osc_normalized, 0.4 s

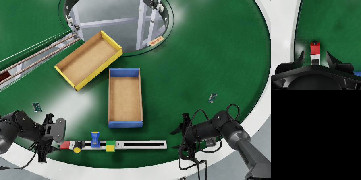R 217 -191 62, 2 53 -85, 100 0 2, 49. L 218 235 56, 1 -32 -95, 100 0 1, 49. Camera -2 2 850, 48 -6 -88, -2 -100 5

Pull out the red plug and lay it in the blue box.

[-0.010, 0.031, -0.043, 0.015, 0.002, 0.002, -0.19, -0.006, -0.017, -0.052, 0.001, 0.008, -0.008, -0.20]
